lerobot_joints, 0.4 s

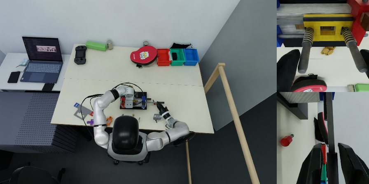R joints -45 -71 103 11 -11 -8 -60, 320 -191 81, 84 54 -3, 4 -1 100, 22. L joints -110 28 -106 26 1 -34 -62, 339 14 138, 27 1 -96, -2 100 0, 79. Camera -155 -40 1126, 48 0 -88, 3 -100 2
{"right_j1.pos": -44.6, "right_j2.pos": -70.9, "right_j3.pos": 102.8, "right_j4.pos": 11.1, "right_j5.pos": -10.9, "right_j6.pos": -7.5, "right_j7.pos": -60.4, "right_grip.pos": 27, "left_j1.pos": -109.7, "left_j2.pos": 28.2, "left_j3.pos": -105.9, "left_j4.pos": 25.5, "left_j5.pos": 1.3, "left_j6.pos": -33.7, "left_j7.pos": -62.0, "left_grip.pos": 97}

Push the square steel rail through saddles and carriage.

{"right_j1.pos": -43.3, "right_j2.pos": -71.2, "right_j3.pos": 103.4, "right_j4.pos": 23.8, "right_j5.pos": -11.6, "right_j6.pos": -18.8, "right_j7.pos": -64.4, "right_grip.pos": 28, "left_j1.pos": -109.5, "left_j2.pos": 28.1, "left_j3.pos": -105.9, "left_j4.pos": 25.6, "left_j5.pos": 1.3, "left_j6.pos": -33.8, "left_j7.pos": -62.0, "left_grip.pos": 98}
